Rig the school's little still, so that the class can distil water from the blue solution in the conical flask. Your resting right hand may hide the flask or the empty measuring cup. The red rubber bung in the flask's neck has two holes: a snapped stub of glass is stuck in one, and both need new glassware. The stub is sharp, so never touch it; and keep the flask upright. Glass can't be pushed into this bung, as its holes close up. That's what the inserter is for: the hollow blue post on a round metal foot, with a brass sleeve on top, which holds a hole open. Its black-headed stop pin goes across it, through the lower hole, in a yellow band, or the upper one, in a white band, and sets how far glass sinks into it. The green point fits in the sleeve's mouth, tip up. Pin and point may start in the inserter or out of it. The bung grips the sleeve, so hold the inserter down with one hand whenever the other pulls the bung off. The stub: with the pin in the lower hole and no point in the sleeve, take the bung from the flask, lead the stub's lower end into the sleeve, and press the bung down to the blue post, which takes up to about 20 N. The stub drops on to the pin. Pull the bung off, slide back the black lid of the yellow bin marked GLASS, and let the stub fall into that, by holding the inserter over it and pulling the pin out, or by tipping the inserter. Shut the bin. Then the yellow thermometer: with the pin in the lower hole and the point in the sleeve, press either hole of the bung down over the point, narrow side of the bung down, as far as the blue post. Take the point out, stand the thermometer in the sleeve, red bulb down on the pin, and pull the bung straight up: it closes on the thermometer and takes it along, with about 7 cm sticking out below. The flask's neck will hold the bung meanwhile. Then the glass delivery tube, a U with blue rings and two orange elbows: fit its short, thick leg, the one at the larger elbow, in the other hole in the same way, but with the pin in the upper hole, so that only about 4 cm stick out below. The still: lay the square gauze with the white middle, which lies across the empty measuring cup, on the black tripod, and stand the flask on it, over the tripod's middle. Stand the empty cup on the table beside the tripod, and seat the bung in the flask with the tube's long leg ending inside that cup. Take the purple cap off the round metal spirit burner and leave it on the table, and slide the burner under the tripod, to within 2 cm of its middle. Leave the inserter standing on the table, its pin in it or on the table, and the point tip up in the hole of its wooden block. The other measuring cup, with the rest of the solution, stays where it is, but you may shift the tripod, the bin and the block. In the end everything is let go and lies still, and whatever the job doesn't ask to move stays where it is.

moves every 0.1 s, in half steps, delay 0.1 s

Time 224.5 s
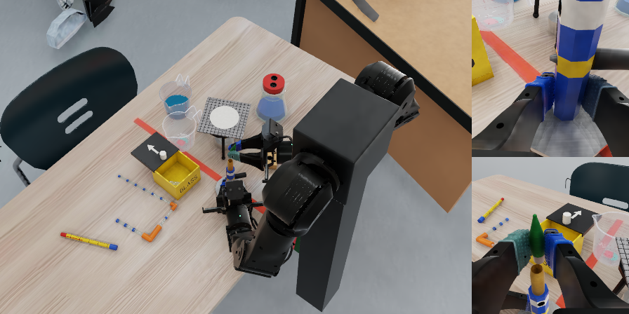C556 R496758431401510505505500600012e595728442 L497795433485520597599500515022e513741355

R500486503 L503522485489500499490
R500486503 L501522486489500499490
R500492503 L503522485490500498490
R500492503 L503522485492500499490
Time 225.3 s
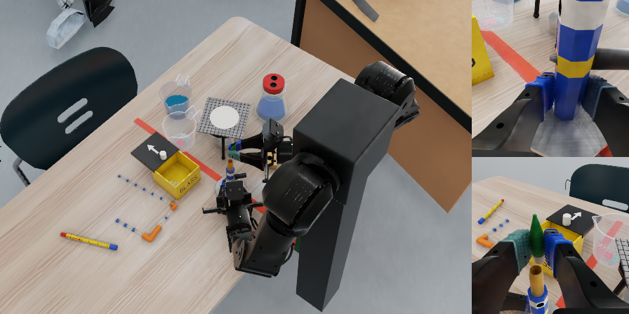C556 R496758431401510505505500600012e595728442 L497795433485520597599500515022e513741355

R500490503 L503522485490500498490
R500490503 L501522486490500500490
R500492503 L501522486490500500490
R500492503 L503522485492500499490
R500490503 L503522485492500499490
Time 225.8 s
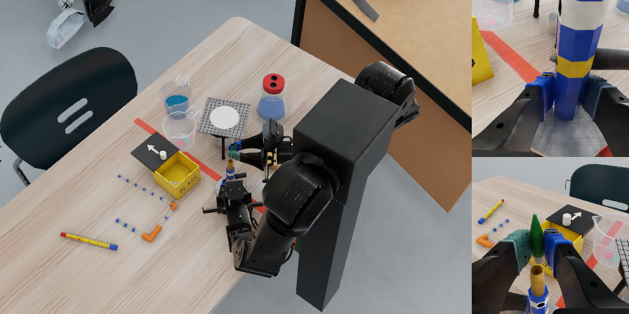C556 R497758431401510505505500600012e595728442 L497795433485520597599500515022e513741355

R500490503 L501522486489502499490
R500492503 L501522486489502499490
R500492503 L501522486490500500490
R500490503 L501522486490500500490
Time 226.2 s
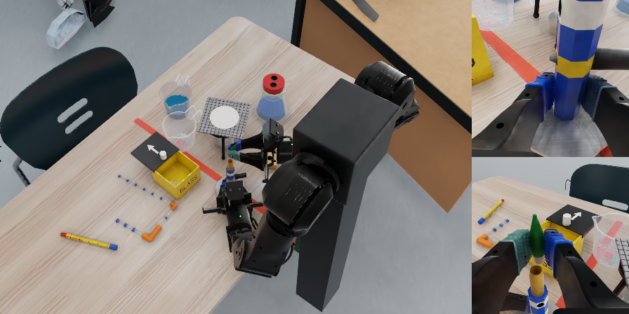C556 R497758431401510505505500600012e595728442 L497795433485520597599500515022e513741355

R500490503 L501522486489500499490
R496496501500504503490 L503522485489500499490
R490502500500506503490 L503522485492500499490
R493508498500506503490 L503522485492500499490
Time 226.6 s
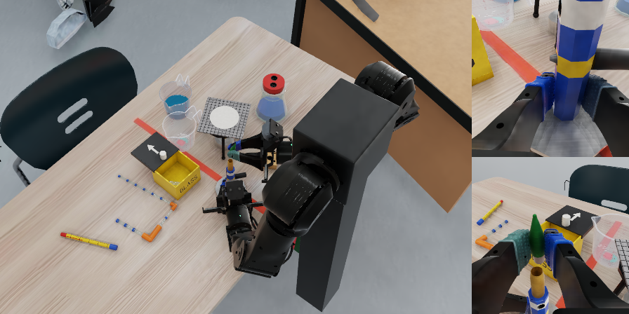C556 R496758431401509506506500600012e594728442 L497795433485520597599500515022e513741355

R499510498 L501522486489500499490
R500508497501504502490 L503522487489500499490
R500504497 L501522486490500498490
R505504496500504503490 L503522485492500499490
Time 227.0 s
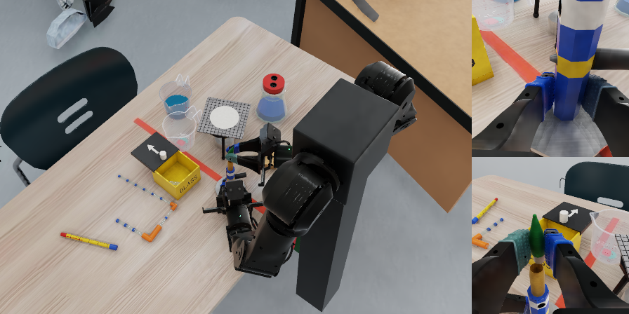C556 R495760431401509509509499600012e593730440 L497795433485520597599500515022e513741355

R509508495 L503522485490500500490
R509508495 L501522486490500500490
R510508497 L501522486489502499490
R513510497 L503522485489502499490
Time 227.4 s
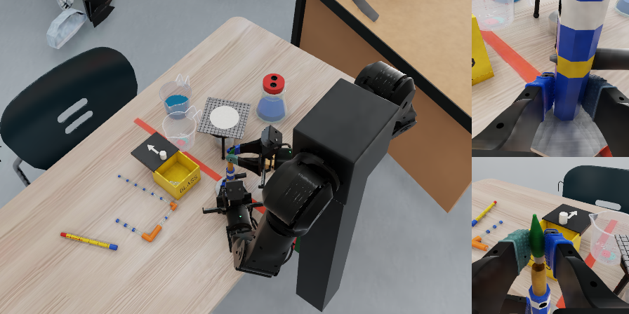C556 R496760430401507511511499599012e593731438 L497795433485520597599500515022e513741355

R516512497e514498489 L501522486490500500490
R507510502497500487490e510496497 L501522486490500500490
R496508508496500480490 L504522486492500499490
R490498510498500481490 L501522486490500498490
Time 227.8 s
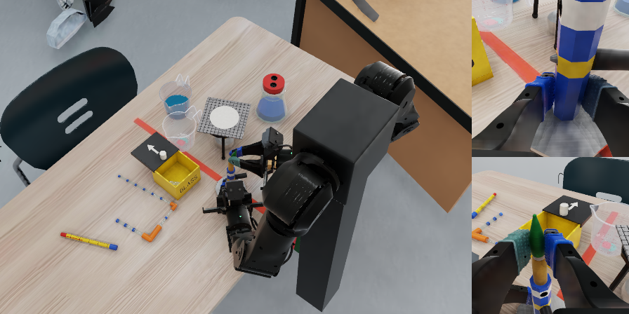C556 R497763430402515510511500599012e594730438 L497795433486520597599500514022e513741355

R489500509498500478490 L501522486489500499490
R488500507497500474490 L501522486490500500490
R491496505499500483490 L501522486490500500490
R494492505e501502494 L501522486490500500490
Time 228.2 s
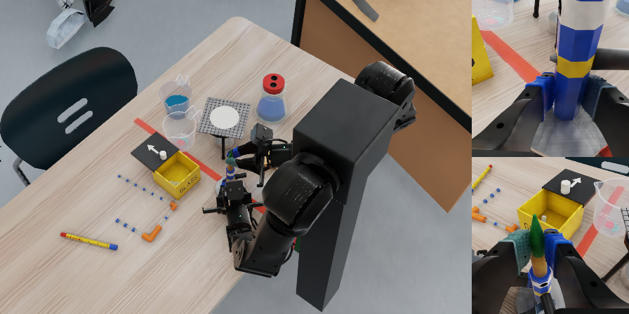C556 R495765430406533509510501599012e593730440 L497795433485520597599500515021e513741355

R495494507e504504489 L504522486490500500490
R495494507 L504522486490500500490
R497492505 L503522485489500499490
R497492505 L504522486489502499490
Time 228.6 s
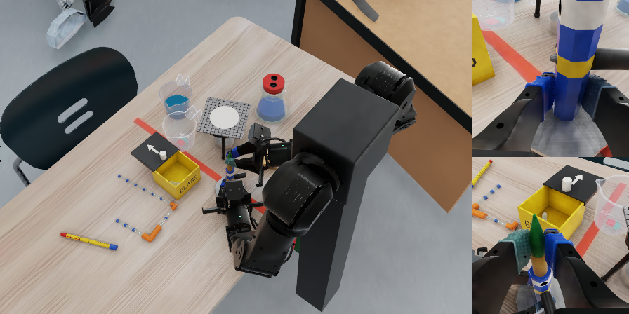C556 R495765430406533509509500600012e593730440 L497795433485520597599500515021e513741355

R497492505 L504522486492502499490
R497492505 L504522486492502499490
R497492505 L504522486490500500490
R497492505 L504522486490500500490
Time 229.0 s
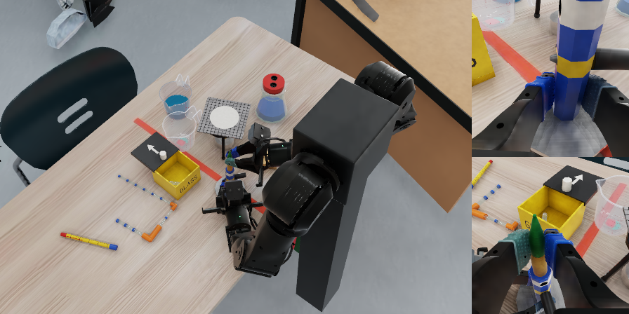C556 R495765430406533509509500600012e593730440 L497795433485520597599500515021e513741355

R498492504 L506522485489502499490
R498494504 L506522485489502499490
R498494504 L506522485492500499490
R497494503 L506522485492500499490
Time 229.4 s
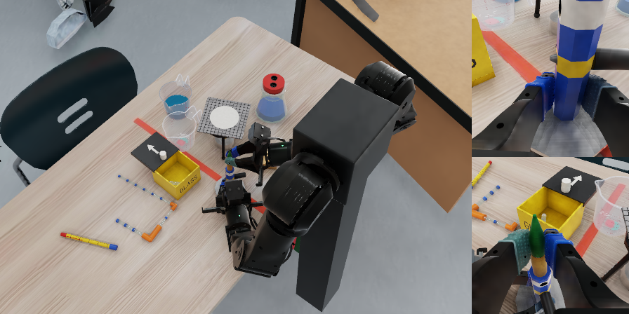C556 R495765430406533509509500600012e593730440 L497795433485520597599500515021e513741355

R497496503 L506522485490502498490
R500496503 L506522485489502499490
R500496503 L504522486490500500490
R498496501 L506522485492500499490
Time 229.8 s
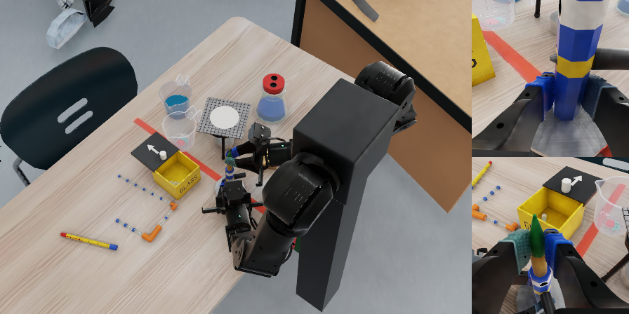C556 R495765431406533509510500600012e593730440 L497795433485520597599500515021e513741355

R498496501 L506522485492502499490
R500496503 L506522485489502499490
R500496503 L506522485489500499490
L506522485490500500490
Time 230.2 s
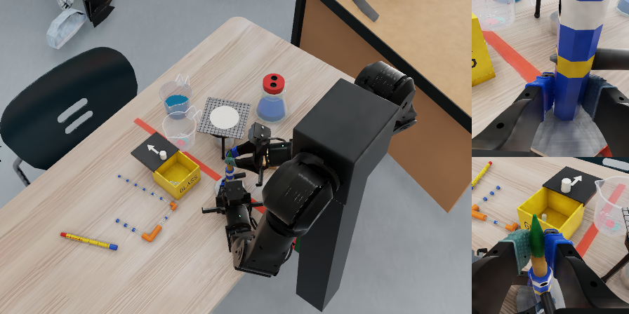C556 R495765431406532509510500600012e593730440 L497795434485521597599500515021e513741355

L506522485492502499490
L506522485492502499490
L506522485490502500490
L506522485490500500490
